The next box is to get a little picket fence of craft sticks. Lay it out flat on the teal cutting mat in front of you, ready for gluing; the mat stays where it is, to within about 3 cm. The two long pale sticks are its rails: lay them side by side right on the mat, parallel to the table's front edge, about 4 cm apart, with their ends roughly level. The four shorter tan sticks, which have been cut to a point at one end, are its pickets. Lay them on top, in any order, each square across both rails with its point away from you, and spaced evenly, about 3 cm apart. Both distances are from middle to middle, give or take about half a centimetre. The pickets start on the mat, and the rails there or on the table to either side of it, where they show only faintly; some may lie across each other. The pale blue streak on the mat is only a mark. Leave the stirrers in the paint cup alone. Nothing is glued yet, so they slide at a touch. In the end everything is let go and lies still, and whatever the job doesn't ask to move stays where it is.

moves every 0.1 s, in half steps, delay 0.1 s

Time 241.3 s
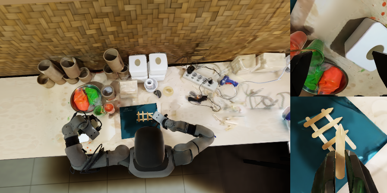C572 R509757299445570544563500578011e575711265 L420727281500600499427499431081e425680239

R503524518477602486491
R506536521470610484491e392592500
R509550518470592489491e407572488
R515558516474570489491
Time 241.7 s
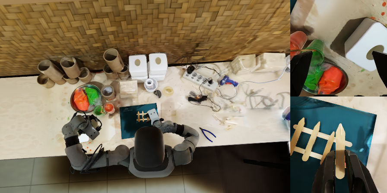C572 R506762302484581556597503523011e560726267 L420727281500600499427499431081e425680239

R520540511486538493491
R508518503495516498491
R505504502
hold
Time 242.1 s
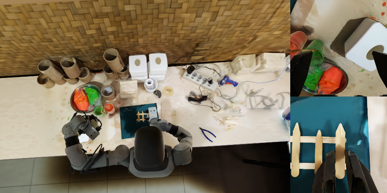C572 R509767303496585552600500507011e554730265 L420727281500600499427499431081e425680239

hold
R496498500
hold
hold
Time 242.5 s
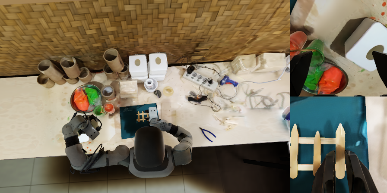C572 R509767304497585552600500506011e554730265 L420727281500600499427499431081e425680239

R499504496500502500491
R500510494
R500512496
R501512497
R499508498
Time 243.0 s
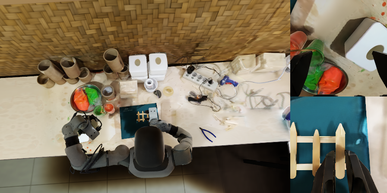C572 R509769303498585552600500505011e554730264 L420727281500600499427499431081e425680239

R499504498
R501504497
hold
hold
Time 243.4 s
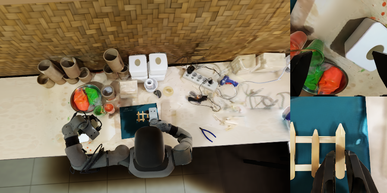C572 R509769303498585552600500505011e554730264 L420727281500600499427499431081e425680239

hold
R499500498500500500514
R500500500500502500512
R500500500500502500509
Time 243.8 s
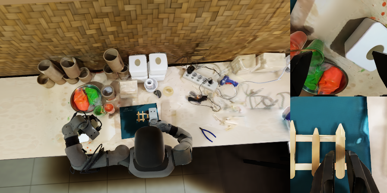C572 R509769303498585552600500505020e554731264 L420727281500600499427499431081e425680239

hold
hold
hold
R500494500
R500490500
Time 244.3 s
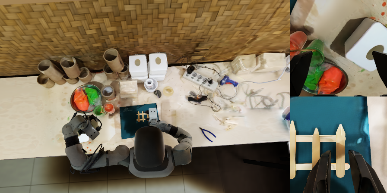C572 R509769303498585552600500504021e554731264 L420727281500600499427499431081e425680239

R500482500
R498474501
R492450501505492502540
R489430500510488503540
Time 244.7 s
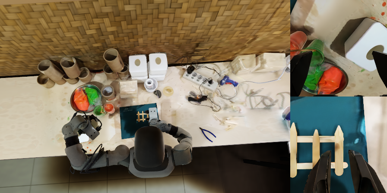C572 R509765303498585553600499504033e555730265 L420727281500600499427499431081e425680239

R474398500533462508540
R460376497555440514530
R458392497558438515518
R459418495550446517507
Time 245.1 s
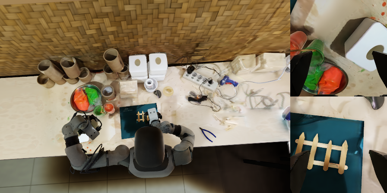C572 R506750303481572567597501526078e558727267 L420727281500600499427499431081e425680239

R475458497529470512500e519498488
R488480498515486505500e506504489
R494492502505496502500
R500494504
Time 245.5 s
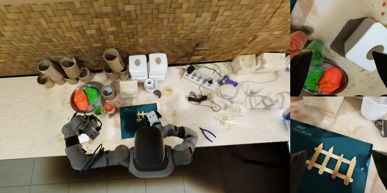C572 R501743302465559573590501543081e561726266 L420727281500600499427499431081e425680239

R501496502
R501496502
hold
hold
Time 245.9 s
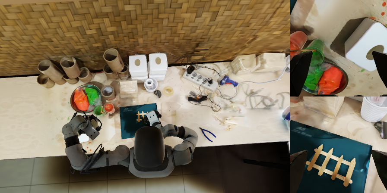C572 R501743302464558573590501544081e561726266 L420727281500600499427499431081e425680239

hold
hold
hold
hold
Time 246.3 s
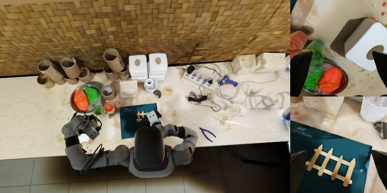C572 R501742302464558573590501543081e561726266 L420727281500600499427499431081e425680239

hold
hold
hold
hold
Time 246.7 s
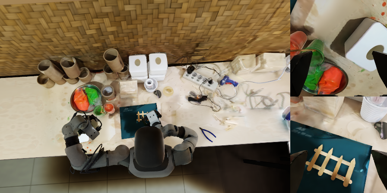C572 R501742302464558573590501543081e561726266 L420727281500600499427499431081e425680239

hold
hold
hold
hold
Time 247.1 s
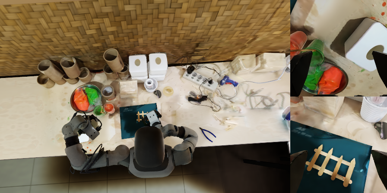C572 R501742302464558573590501543081e561726266 L420727281500600499427499431081e425680239

done
